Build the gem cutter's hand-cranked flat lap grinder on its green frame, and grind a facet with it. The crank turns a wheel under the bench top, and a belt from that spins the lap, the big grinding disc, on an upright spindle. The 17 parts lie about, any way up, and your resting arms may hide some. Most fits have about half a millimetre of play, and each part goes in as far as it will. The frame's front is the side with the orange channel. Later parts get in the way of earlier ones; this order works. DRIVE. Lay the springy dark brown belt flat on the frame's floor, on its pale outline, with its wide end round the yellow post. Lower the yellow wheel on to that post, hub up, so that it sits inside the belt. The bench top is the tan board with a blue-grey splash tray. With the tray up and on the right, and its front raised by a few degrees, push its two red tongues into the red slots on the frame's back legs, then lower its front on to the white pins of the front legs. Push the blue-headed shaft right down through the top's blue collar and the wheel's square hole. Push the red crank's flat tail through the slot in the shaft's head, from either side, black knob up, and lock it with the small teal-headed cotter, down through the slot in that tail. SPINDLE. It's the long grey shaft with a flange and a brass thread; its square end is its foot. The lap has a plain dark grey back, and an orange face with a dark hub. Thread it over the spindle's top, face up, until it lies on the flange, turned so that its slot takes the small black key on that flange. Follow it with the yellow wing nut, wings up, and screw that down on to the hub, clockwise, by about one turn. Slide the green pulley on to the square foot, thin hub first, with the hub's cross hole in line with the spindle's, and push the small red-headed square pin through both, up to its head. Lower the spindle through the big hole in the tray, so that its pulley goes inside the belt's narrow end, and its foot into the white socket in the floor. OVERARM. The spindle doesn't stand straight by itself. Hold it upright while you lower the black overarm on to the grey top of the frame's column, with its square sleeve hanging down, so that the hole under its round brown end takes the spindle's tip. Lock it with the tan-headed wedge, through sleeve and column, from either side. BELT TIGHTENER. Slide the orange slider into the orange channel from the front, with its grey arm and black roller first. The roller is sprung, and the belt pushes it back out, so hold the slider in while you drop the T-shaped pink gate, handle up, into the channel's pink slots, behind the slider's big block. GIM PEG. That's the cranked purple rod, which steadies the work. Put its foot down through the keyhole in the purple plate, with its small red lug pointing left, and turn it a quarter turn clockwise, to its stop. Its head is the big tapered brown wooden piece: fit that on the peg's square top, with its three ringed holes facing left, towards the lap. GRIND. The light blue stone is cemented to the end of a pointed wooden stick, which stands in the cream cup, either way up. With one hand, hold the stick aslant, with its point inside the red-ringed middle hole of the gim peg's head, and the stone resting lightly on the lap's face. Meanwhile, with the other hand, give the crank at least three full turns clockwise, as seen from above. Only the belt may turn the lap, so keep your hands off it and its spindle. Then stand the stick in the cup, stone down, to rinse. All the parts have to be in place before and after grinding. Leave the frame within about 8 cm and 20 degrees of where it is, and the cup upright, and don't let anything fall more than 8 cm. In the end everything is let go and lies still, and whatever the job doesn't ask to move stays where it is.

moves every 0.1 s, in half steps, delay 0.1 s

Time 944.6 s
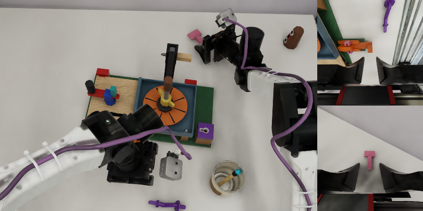C564 R545715419442532575579497562067 L487698306527596498489501401041

R502498501
hold
R502504497
R502504497
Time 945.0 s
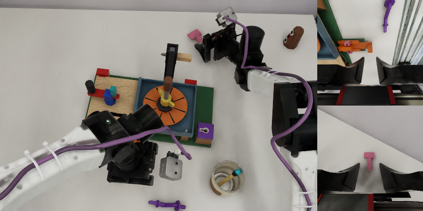C564 R545714420442531575579497562067 L487698306526596498489501401041

R502504497
R502504497
R502504497
R502504497
R499504497
R499504497
R499504497
R499504497
R499504497
R499504497
R489510512
R479514524496498499500
R474516531
R473516530
R471512522
R474508521
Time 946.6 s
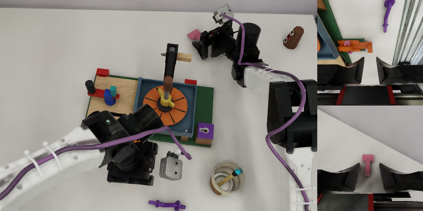C564 R542716425441532574578497563067 L487698306526596498489501401041

R482506517
R486504517
R487504516
R486504517
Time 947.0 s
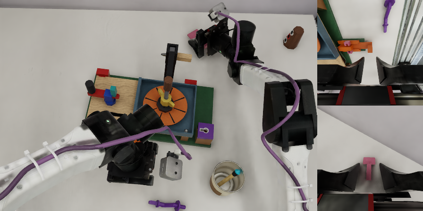C564 R540717427441532574577498563067 L487698306526596498489501401041

R483506518
R484506516
R488504511
R494504506
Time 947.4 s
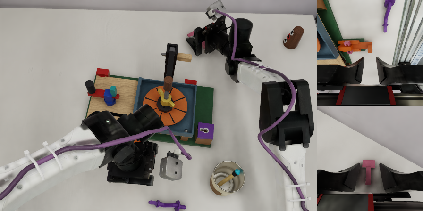C564 R539717429441532574577498563067 L487698306526596498489501401041

R495504504
R495504504
R495504504
R496504502
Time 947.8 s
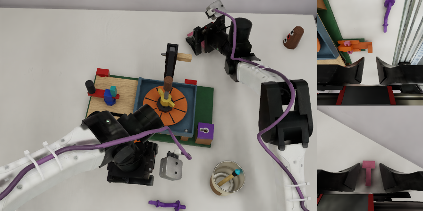C564 R539717429441532574578498563067 L487698306526596498489501401041

R497504501
hold
hold
hold
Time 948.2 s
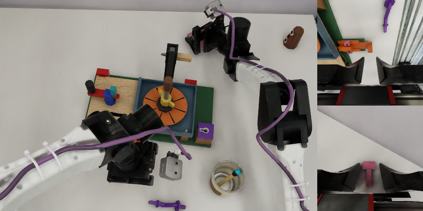C564 R538717429442533574578498562067 L487698306526596498489501401041

hold
R498502499500500500460
R498502499500500500460
R500502500500500500460
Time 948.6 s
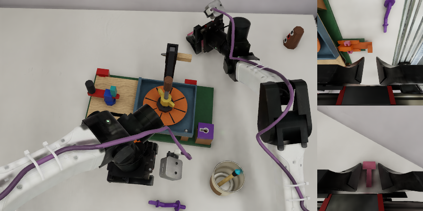C564 R538717429442533574578498562041 L487698306526596498489501401041

R501502498500500500460
R501502498500500500460
R501502498500500500460
hold
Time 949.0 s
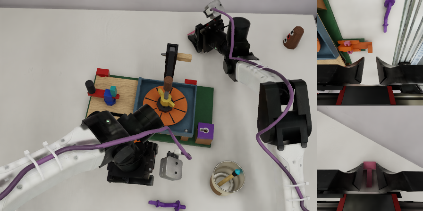C564 R538717429442533574578498562041 L487698306526596498489501401041

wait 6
R494472494495502504490 L519478511514502493500
R485442490490504508490 L536454522529506486500
R473418479484506513490 L547440531537506481500
R461396469476508518490 L550428533543506476500
R451374462473508523490 L549424535542504473500
R462378474485506519490 L534440528533502479500
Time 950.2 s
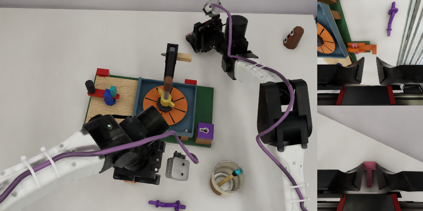C564 R534715426442539572580510559041 L493692309533594512486517402041

R462354467483510522490 L539434528536500476500
R459340461479514527490 L547424531542500473500
R470360466483514522490 L541430525536500476500
R459338453482514527490 L544414524540500469500
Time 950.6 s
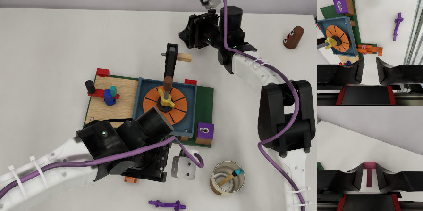C564 R529707421442543570581522554041 L497687312539589523486530406041

R472364467491510521490 L528434519528498476500
R471356454483514522490 L536420522536498471500
R468344440478518526490 L541404518539496466500
R476362450484514521490 L534418513534496470500
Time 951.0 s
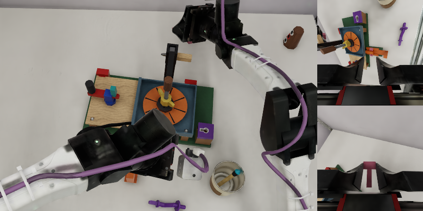C564 R523696415442546568582535546041 L502680314548581534489544411041

R468336440485516526490 L536406514536496464500
R479356459497512519490 L522430514527494475500
R480348443489516524490 L524418511531494468500
R477336427485520526490 L527402506534492463500
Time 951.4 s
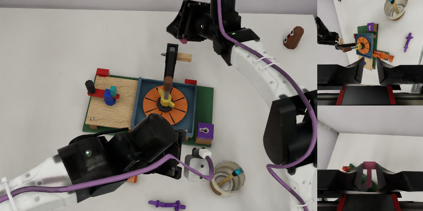C564 R518687407443550565581547535041 L507670316557569544495557418041

R483352438490516522490 L521416504529494467500
R482338423488518526490 L518398502531492461500
R491364446497514519490 L509428504522492471500
R493366428487518523490 L512414501525490466500
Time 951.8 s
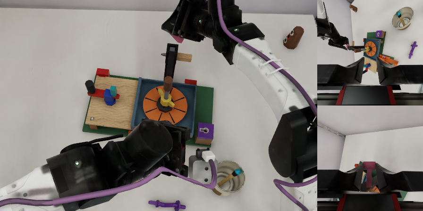C564 R514674397444552564579558522041 L511658316565554554505568427041

R493360409483522525490 L511398495528490458500
R496376423487518520490 L507412497523490462500
R496362406486520524490 L502394494526490455500
R502366393482524527490 L501384498526488450500
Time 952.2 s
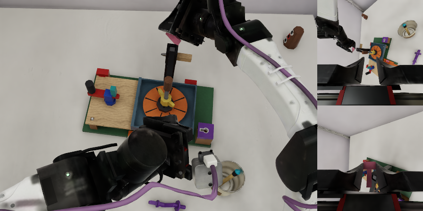C564 R511663387445555563575565510041 L513648315570539560516573434041

R507370375474528528490 L505374496527486446500
R508392397481522521490 L501400498520488456500
R514410403482522519490 L496430502513490466500
R520434412481522518490 L492456504508492477500
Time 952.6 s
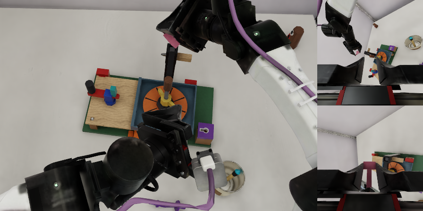C564 R510649373445555563568573496041 L515636314573521565530575442041

R522446406476524518490 L492470502506494484500
R519454421482518512490 L491476499504496486500
R522446416486520514490 L491480499503498488500
R527446412484522516490 L492484497502498489500
